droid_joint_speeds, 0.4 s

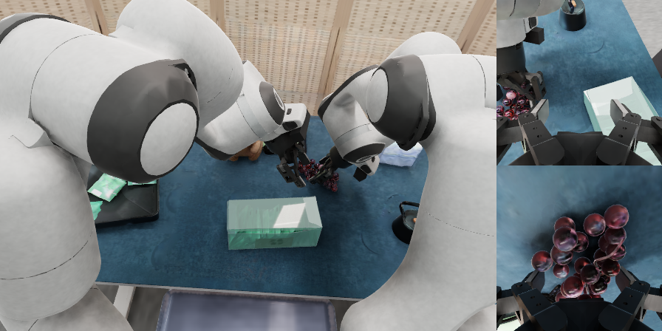R joints 2 31 0 -124 65 153 14, 574 -204 18, 21 42 -88, -89 45 0, 85. L joints -38 12 6 -127 -56 136 69, 440 -126 169, -14 -57 -81, -98 22 2, 73. Camera -129 15 832, 66 0 -75, 4 -100 3

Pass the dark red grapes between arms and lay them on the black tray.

[0.01, 0.00, 0.00, 0.00, 0.00, 0.00, 0.00, 0.00, 0.01, 0.01, 0.00, 0.01, -0.02, -0.01, 0.02, 0.14]
